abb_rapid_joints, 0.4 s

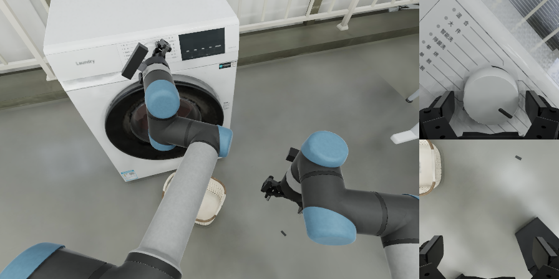R joints -204 -117 116 -89 -89 18, 329 -242 607, 0 2 -100, -66 -75 -2, 85. L joints -214 -61 71 -174 -59 -55, 829 14 808, 97 -2 -24, 16 -69 71, 68. Camera 155 31 1273, 55 -17 -82, -29 -96 0
T_ROB_R: MoveAbsJ [-203.8,-116.7,115.9,-88.8,-88.9,17.6], vmax, fine, tool0;
T_ROB_R: g_MoveTo 84.9;
T_ROB_L: MoveAbsJ [-213.6,-61.3,71.4,-173.9,-58.8,-55.2], vmax, fine, tool0;
T_ROB_L: g_MoveTo 67.9;

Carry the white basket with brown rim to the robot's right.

T_ROB_L: MoveAbsJ [-213.4,-61.2,71.3,-173.7,-58.9,-56.8], vmax, fine, tool0;
